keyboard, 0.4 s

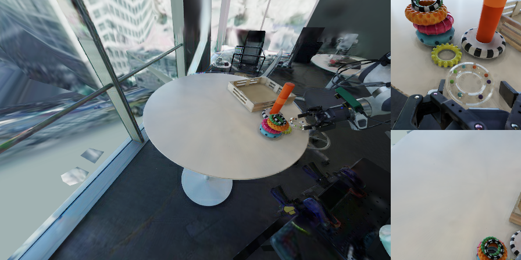R 541 445 487, -82 54 16, 20 1 98, 88. Camera 466, 1 72 69, 100 -2 0

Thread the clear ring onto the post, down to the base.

> a2 f1 w1
